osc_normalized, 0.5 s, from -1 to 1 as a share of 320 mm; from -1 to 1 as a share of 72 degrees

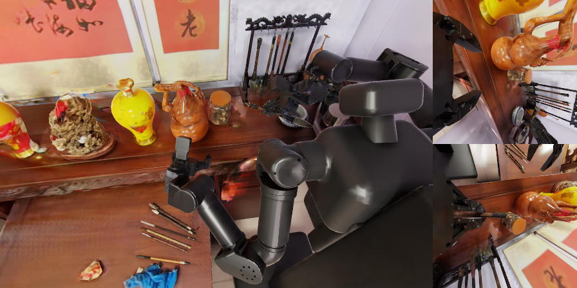R 404 128 434, 43 45 -79, 90 -30 32, 14. L 271 442 351, 76 -31 -57, -36 -93 2, 103. Camera -285 424 1173, 58 -7 -81, -12 -99 0

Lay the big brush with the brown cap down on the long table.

[-0.093, -0.004, -0.156, -0.131, 0.076, 0.089, 1.00, 0.000, 0.000, 0.000, 0.000, 0.000, 0.000, -1.00]
